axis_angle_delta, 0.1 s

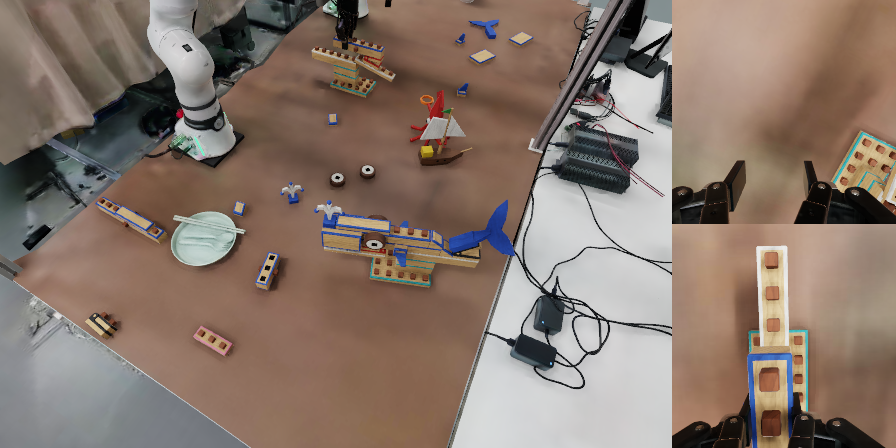R 233 11 169, 0 0 -100, -3 100 0, 32. L 294 219 247, -1 1 -100, 45 -89 -1, 52. Camera 838 -1160 901, -28 50 -82, 88 48 -1

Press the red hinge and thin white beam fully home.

right position: -0.2 -0.1 -0.3; rotation: 0.07 -0.55 -0.83 0.5; gripper: 0.0
left position: 0.0 0.0 0.0; gripper: 5.3
